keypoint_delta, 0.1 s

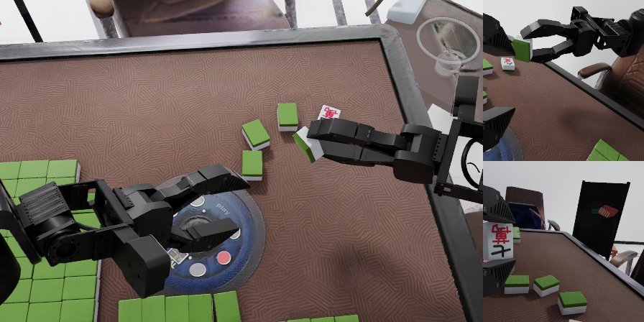R 118 607 380, -89 27 36, 32 95 7, 49. L -7 598 265, 79 47 39, -22 81 -54, 67. Camera 752, 0 87 49, 100 0 0

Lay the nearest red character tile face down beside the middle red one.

R488510502506515490472433482 L497505519511489511511468492
